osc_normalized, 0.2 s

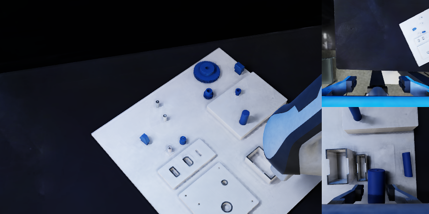R 412 -337 34, 0 0 -100, 41 -91 0, 43. L 321 258 307, -4 0 -100, 0 -100 0, 78. Camera 128 27 750, 54 -13 -83, -23 -97 0

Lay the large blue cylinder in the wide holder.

[0.000, 0.000, -0.003, 0.000, 0.000, 0.000, -0.15, 0.000, 0.000, 0.000, 0.000, 0.000, 0.000, -1.00]
